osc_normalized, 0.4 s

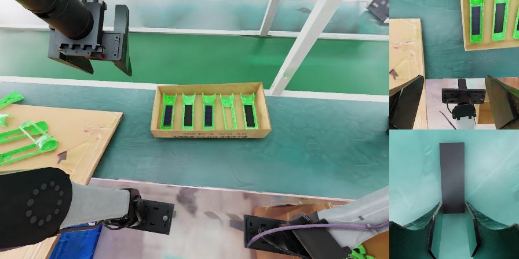R 383 -653 18, 56 -27 -78, -43 -90 0, 30. L 277 258 312, 44 1 -90, 3 -100 0, 87. Camera 23 28 549, 46 8 -88, 13 -99 -2

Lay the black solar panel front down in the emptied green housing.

[0.012, 0.011, 0.284, -0.089, -0.082, 0.013, 0.46, 0.000, 0.000, 0.000, 0.000, 0.000, 0.000, -1.00]
